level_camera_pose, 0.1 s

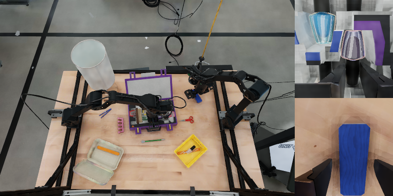R 306 1035 485, 0 100 0, 92 0 40, 49. L 22 1036 336, 7 100 1, 11 0 -99, 15. Camera 1055, -1 91 41, 100 1 0
R577759371500600500592500540049 L505759334507600501511500401015

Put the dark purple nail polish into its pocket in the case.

R577760371500600500591500541050 L505759334507600501511500401000
